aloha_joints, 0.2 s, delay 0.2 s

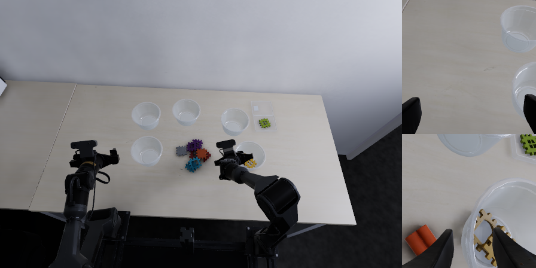R joints 41 101 -44 -67 38 81, 334 -177 81, 61 -22 -76, 14 -91 38, 36. L joints 14 42 -29 0 35 0, 221 357 220, 73 18 -66, 24 -97 0, 99. Camera -129 -45 1052, 50 3 -87, 10 -99 2
[0.246, 0.728, -0.512, 0.001, 0.613, 0.003, 0.99, 0.718, 1.754, -0.773, -1.170, 0.659, 1.407, 0.36]

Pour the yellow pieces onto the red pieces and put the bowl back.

[0.246, 0.728, -0.512, 0.001, 0.613, 0.003, 1.00, 0.689, 1.783, -0.767, -1.227, 0.614, 1.445, 0.04]
